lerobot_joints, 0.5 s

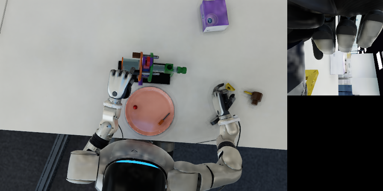R joints -8 -58 63 37 -89 54 -38, 300 -317 41, 76 -60 -25, -62 -78 -1, 45, tips -16 -68 127, -15 -127 125, -1 -82 78, 13 -84 74, 29 -88 66. L joints 12 9 -25 -24 78 19 6, 301 48 129, 64 -58 -50, 66 8 75, 18, tips 22 76 131, 19 106 131, 20 80 83, 32 82 74, 44 86 63. Camera 132 -11 899, 12 2 -99, 13 -99 0
{"right_j1.pos": -8.2, "right_j2.pos": -58.0, "right_j3.pos": 62.6, "right_j4.pos": 37.4, "right_j5.pos": -89.0, "right_j6.pos": 54.4, "right_j7.pos": -38.0, "right_grip.pos": 53, "right_thumb_x.pos": -15.8, "right_thumb_y.pos": -67.9, "right_thumb_z.pos": 126.5, "right_index_x.pos": -15.4, "right_index_y.pos": -126.8, "right_index_z.pos": 125.0, "right_middle_x.pos": -1.3, "right_middle_y.pos": -82.3, "right_middle_z.pos": 77.8, "right_ring_x.pos": 13.1, "right_ring_y.pos": -84.4, "right_ring_z.pos": 73.6, "right_little_x.pos": 28.5, "right_little_y.pos": -88.4, "right_little_z.pos": 66.3, "left_j1.pos": 12.1, "left_j2.pos": 9.2, "left_j3.pos": -25.5, "left_j4.pos": -24.0, "left_j5.pos": 78.2, "left_j6.pos": 19.4, "left_j7.pos": 6.0, "left_grip.pos": 21, "left_thumb_x.pos": 21.7, "left_thumb_y.pos": 75.7, "left_thumb_z.pos": 131.3, "left_index_x.pos": 19.2, "left_index_y.pos": 106.2, "left_index_z.pos": 130.6, "left_middle_x.pos": 19.5, "left_middle_y.pos": 80.1, "left_middle_z.pos": 82.6, "left_ring_x.pos": 32.1, "left_ring_y.pos": 82.4, "left_ring_z.pos": 74.2, "left_little_x.pos": 44.3, "left_little_y.pos": 85.8, "left_little_z.pos": 63.2}

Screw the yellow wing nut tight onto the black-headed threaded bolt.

{"right_j1.pos": -8.7, "right_j2.pos": -56.8, "right_j3.pos": 62.5, "right_j4.pos": 39.8, "right_j5.pos": -88.0, "right_j6.pos": 53.7, "right_j7.pos": -39.6, "right_grip.pos": 57, "right_thumb_x.pos": -15.7, "right_thumb_y.pos": -68.1, "right_thumb_z.pos": 126.5, "right_index_x.pos": -15.3, "right_index_y.pos": -126.5, "right_index_z.pos": 125.0, "right_middle_x.pos": -1.3, "right_middle_y.pos": -82.3, "right_middle_z.pos": 77.8, "right_ring_x.pos": 13.1, "right_ring_y.pos": -84.4, "right_ring_z.pos": 73.4, "right_little_x.pos": 28.5, "right_little_y.pos": -88.4, "right_little_z.pos": 66.3, "left_j1.pos": 12.1, "left_j2.pos": 9.2, "left_j3.pos": -25.5, "left_j4.pos": -24.0, "left_j5.pos": 78.2, "left_j6.pos": 19.4, "left_j7.pos": 6.0, "left_grip.pos": 0, "left_thumb_x.pos": 21.7, "left_thumb_y.pos": 75.6, "left_thumb_z.pos": 131.3, "left_index_x.pos": 19.2, "left_index_y.pos": 106.1, "left_index_z.pos": 130.6, "left_middle_x.pos": 19.5, "left_middle_y.pos": 80.1, "left_middle_z.pos": 82.5, "left_ring_x.pos": 32.1, "left_ring_y.pos": 82.4, "left_ring_z.pos": 74.2, "left_little_x.pos": 44.3, "left_little_y.pos": 85.8, "left_little_z.pos": 63.2}
